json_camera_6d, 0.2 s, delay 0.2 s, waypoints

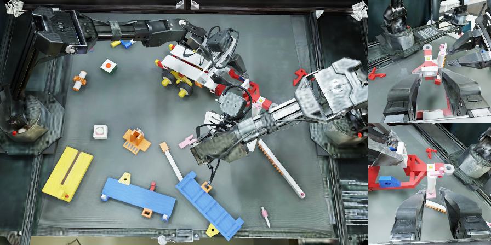R 177 -16 928, 64 -41 65, 76 46 -46, 22. L 159 -106 932, 77 64 5, -60 74 -30, 28. Camera 993, 0 -35 -93
{"right": {"position": [0.177, -0.016, 0.928], "rotation": [0.110, -0.790, -0.603, 0.760, 0.458, -0.461], "gripper": 0.022}, "left": {"position": [0.159, -0.106, 0.932], "rotation": [0.231, -0.200, -0.952, -0.597, 0.744, -0.301], "gripper": 0.028}}

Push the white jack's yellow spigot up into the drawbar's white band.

{"right": {"position": [0.174, -0.015, 0.924], "rotation": [0.107, -0.802, -0.588, 0.770, 0.441, -0.461], "gripper": 0.022}, "left": {"position": [0.159, -0.105, 0.932], "rotation": [0.232, -0.203, -0.951, -0.597, 0.742, -0.305], "gripper": 0.000}}
